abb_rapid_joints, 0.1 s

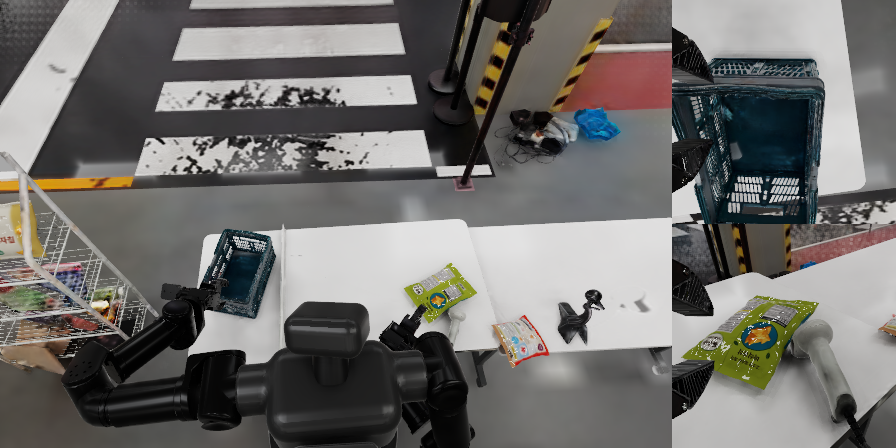R joints 21 -11 28 -115 -102 -71 -23, 321 -331 151, 58 -53 -61, -45 42 -79, 39. L joints 0 83 -26 -124 164 -23 38, 423 361 235, 46 -10 -88, 85 -23 47, 50. Camera -190 -1 1524, 56 -4 -83, -8 -100 -1
T_ROB_R: MoveAbsJ [20.8,-11.5,28.1,-115.1,-101.6,-71.5,-23.1], vmax, fine, tool0;
T_ROB_R: g_MoveTo 39.4;
T_ROB_L: MoveAbsJ [0.5,83.5,-25.7,-123.5,164.4,-23.5,38.2], vmax, fine, tool0;
T_ROB_L: g_MoveTo 50.5;

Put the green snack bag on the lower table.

T_ROB_R: MoveAbsJ [21.2,-9.7,27.5,-113.2,-104.2,-70.8,-20.3], vmax, fine, tool0;
T_ROB_R: g_MoveTo 40.1;
T_ROB_L: g_MoveTo 50.7;
